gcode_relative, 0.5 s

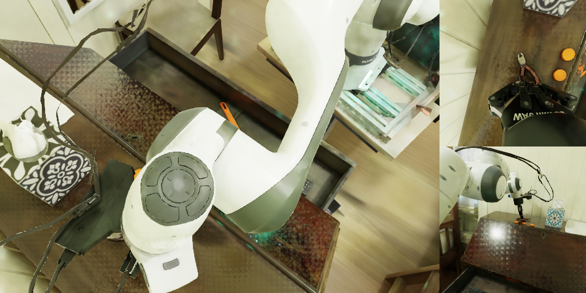R 806 85 262, 23 -21 -95, -88 -46 -11, 6. Camera 767 258 885, -29 -33 -90, -76 65 0

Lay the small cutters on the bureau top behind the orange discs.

G91 G1 X-0.1 Y0.3 Z0.1 A0.0 B-0.1 C-0.1 S0.4
